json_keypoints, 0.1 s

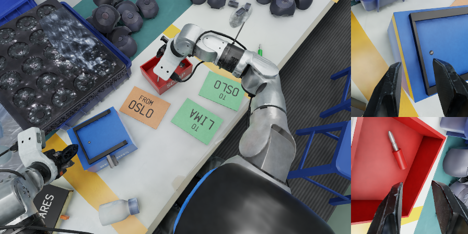R 355 -282 84, 49 8 -87, 86 13 49, 29. L 374 89 127, 22 -53 -82, -58 -75 32, 30. Camera 102 10 690, 18 -25 -95, -82 -57 0
{"right": {"points": [296.7, -290.9, 188.0, 334.2, -285.0, 71.5, 376.3, -278.7, 95.6]}, "left": {"points": [347.2, 152.8, 225.5, 359.5, 70.8, 135.2, 388.6, 107.9, 119.2]}}

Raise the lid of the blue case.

{"right": {"points": [296.8, -291.7, 191.5, 334.8, -284.8, 75.2, 377.5, -279.2, 100.1]}, "left": {"points": [347.0, 152.6, 225.4, 359.2, 70.6, 135.1, 388.4, 107.9, 119.0]}}
